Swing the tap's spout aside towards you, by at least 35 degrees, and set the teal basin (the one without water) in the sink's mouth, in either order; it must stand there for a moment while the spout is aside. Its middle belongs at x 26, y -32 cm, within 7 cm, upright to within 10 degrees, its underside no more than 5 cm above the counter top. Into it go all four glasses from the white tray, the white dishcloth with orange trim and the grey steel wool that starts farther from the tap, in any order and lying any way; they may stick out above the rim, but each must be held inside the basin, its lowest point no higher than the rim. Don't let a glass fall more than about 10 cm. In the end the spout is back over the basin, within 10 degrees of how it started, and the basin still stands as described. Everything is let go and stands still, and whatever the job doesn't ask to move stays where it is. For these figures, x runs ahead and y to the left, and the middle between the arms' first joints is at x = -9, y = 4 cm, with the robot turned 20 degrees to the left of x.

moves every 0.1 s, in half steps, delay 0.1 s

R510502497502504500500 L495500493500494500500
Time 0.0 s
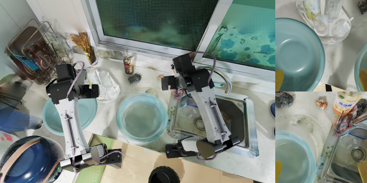C560 R540665356498588548600500506094 L429668347499588547600499505094

R523504494506508501500 L489502485500490500500
R543506490510514501500 L481502472502480500500
R562500486518520500500 L472498459506474501500
R576500479520524500500 L463492448508464503500
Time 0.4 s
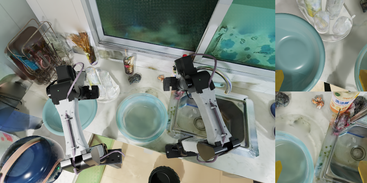C560 R544668356500587549600500501094 L428670345498589545600498509094

R583502478522526498500 L459492446510460503500
R586506478522528496500 L457496446508458503500
R584508478521528494500 L455498445508458505500
R584510478519528492500 L455496447508458505500
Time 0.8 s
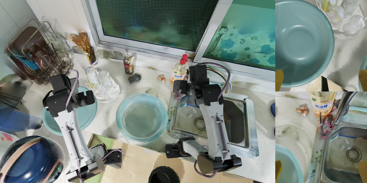C560 R558669352508581558599501485094 L422670336488588545596498529094

R584510478519526492500 L455496445508458505500
R586512480519526492494 L455496445508458505500
R584512480519524492494 L455498445508458505500
R578512481517522492492 L455498445507458507500
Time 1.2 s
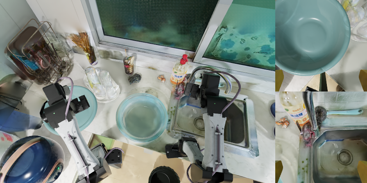C560 R573671349523573564594500466091 L414671327477587543587498549094

R576512483517522492495 L457498448507458507500
R576512485517522490490 L457498448507458507500
R574514485515520491492 L457498448505460507500
R547510488509512493500 L469496465505472507500
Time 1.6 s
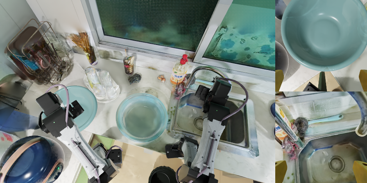C560 R588673346537565567587501451080 L408672317467586538574498568094

R539508494509510495490 L476494474503480506500
R537504495511510493490 L480494478504484504500
R541504494509512493495 L480494478504484504500
R533504493507510495500 L484496482503486506500
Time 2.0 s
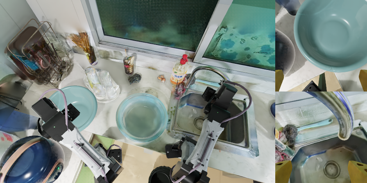C560 R596675345545560566583500444069 L404672312461585535565499576094

R529502495507508495492 L491496491504492504500
R522502496506506497492 L492492495504496504500
R518502496504506496500 L494492495504496504500
R518500496504504496500 L496492498504498504500
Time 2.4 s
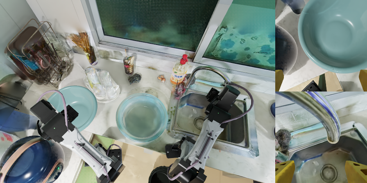C560 R601676345549557565580500440062 L403673311459585533562499579094

R518500496507506495500 L496492500504498504500
R518500498504506496500 L496492500504498504500
R514500497504504496500 L498494500
R510496497 L498496500
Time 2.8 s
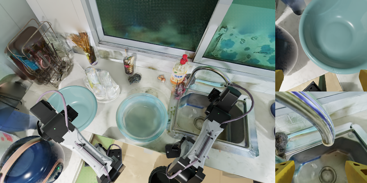C560 R603676344552555565578501438061 L403672311458584534561499579094

R506500497
hold
R502496498
R502496498
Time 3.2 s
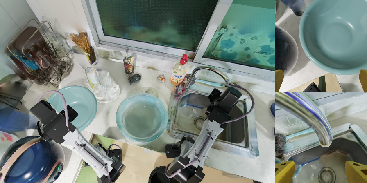C560 R604677344553555565577501437061 L402672311458584534561499579094

R502496498
hold
hold
hold
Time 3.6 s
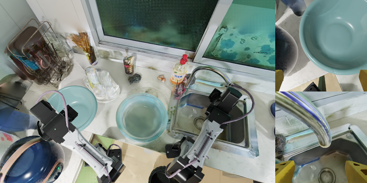C560 R604676344553554565577501437061 L402672311457584534561498579094

hold
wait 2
R507504507502500498500
R515510513504500496500
R524522522509502493500
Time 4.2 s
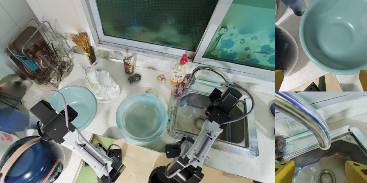C560 R605676345554552566577501437061 L402672311457584534561499579094

R531532529509502493500
R535542534507502495494
R539546536504502496494
R533544533500502500492
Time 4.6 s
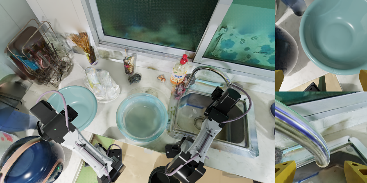C560 R611678350558541570577501436058 L402672311457584534561499579094

R527538529498502502495
R518522520498500502495
R513518515
R509514509
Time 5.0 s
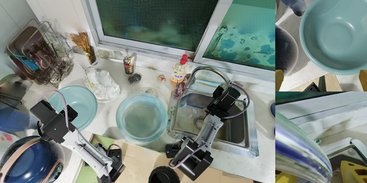C560 R615683355559541570576501436050 L402672311457584534561499579094

R505510507
R504508504498500502467
R504504502500500500467
R502504502500500500485
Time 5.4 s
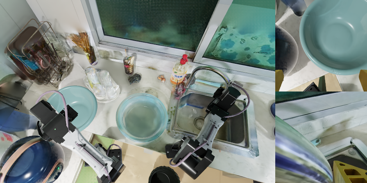C560 R616684355559542570577499436029 L402672311457584534561499579094

R500504504502502504492
R500504504501502506493
R500502504503502506493
R496502498503502506490
R491502493501502506490
